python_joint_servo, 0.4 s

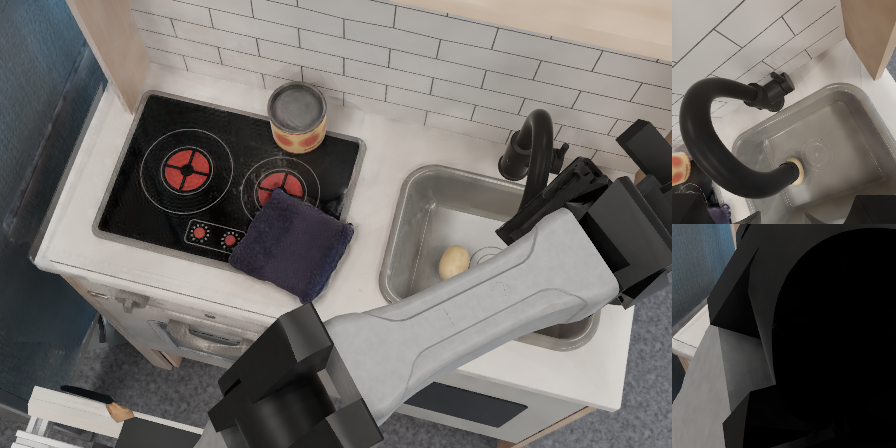R joints -48 127 121 -67 -30 -12, 362 -282 114, 53 16 -84, -40 -82 -41, 35. Camera 61 -181 874, 34 9 -94, 25 -97 0
arm.servo_j([-0.829, 2.225, 2.107, -1.171, -0.520, -0.205])
arm.gripper.move(0.035)

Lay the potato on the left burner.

arm.servo_j([-0.694, 1.891, 1.518, -0.764, -0.255, -0.343])
arm.gripper.move(0.042)
